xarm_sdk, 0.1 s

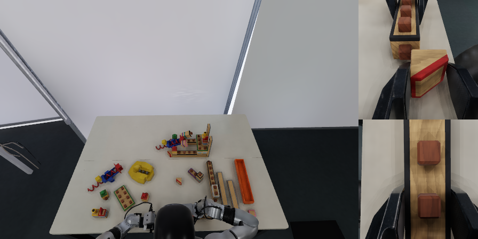R 173 -60 16, -2 51 -86, 100 3 0, 31. L 148 50 20, 0 -97 -26, -100 0 1, 31. Camera -64 -9 1015, 67 -3 -74, -4 -100 0
right.set_servo_cartesian([173.1, -59.9, 16.2, 180.0, -30.4, 91.9])
right.set_gripper_position(321)
left.set_servo_cartesian([147.7, 50.1, 20.2, 178.6, -74.8, -88.8])
left.set_gripper_position(318)

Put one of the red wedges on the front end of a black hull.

right.set_servo_cartesian([171.1, -60.7, 12.3, 180.8, -30.1, 91.1])
right.set_gripper_position(197)
left.set_servo_cartesian([165.9, 47.4, 20.4, 181.3, -74.9, -88.9])
left.set_gripper_position(191)
